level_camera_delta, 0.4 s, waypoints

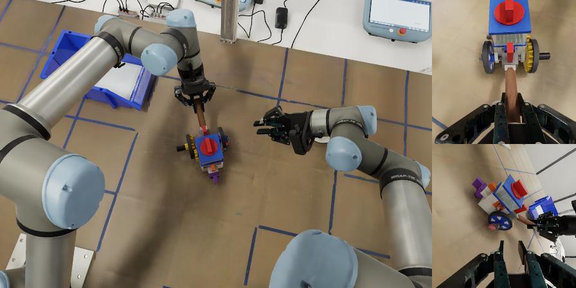R 138 829 322, -81 57 16, -41 -73 55, 29. L -57 874 409, 12 90 -41, -98 3 -22, 24. Camera 972, 0 95 31, 100 0 0

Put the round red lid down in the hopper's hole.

R500500500500500500501 L500496502501500500515
